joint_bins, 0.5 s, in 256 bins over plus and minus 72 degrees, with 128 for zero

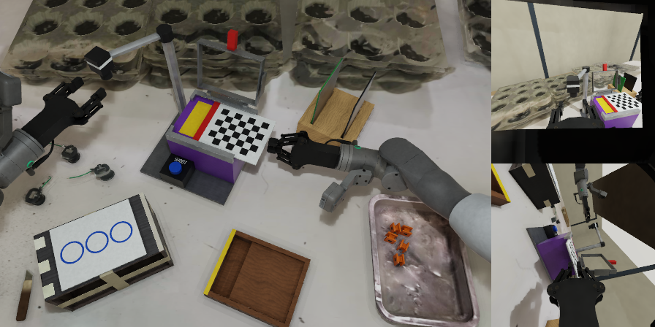R joints 66 35 -99 -52 -22 -54 -33, 540 -47 117, 25 97 0, 23 -6 97, 13. L joints -56 76 69 -90 -82 -9 -17, 598 305 237, 86 -52 -5, -52 -86 0, 49. Camera 125 21 752, 51 -1 -86, -3 -100 0

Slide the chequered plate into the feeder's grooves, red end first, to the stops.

134 126 112 130 208 115 184 0 128 128 128 128 128 128 128 176
